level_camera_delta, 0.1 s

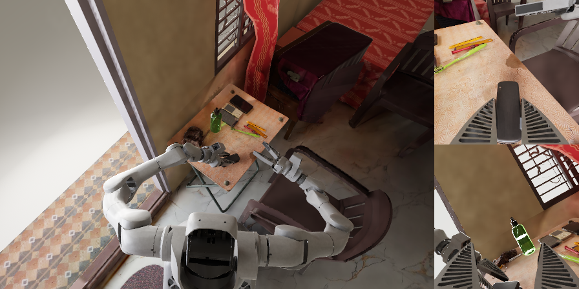R 251 1165 659, -78 -10 62, 51 48 71, 118. L 102 1283 654, 65 71 28, 40 0 -92, 43. Camera 1322, 2 86 50, 100 -3 0

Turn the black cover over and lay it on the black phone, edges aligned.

R500500500500500500502 L499508501500500500497
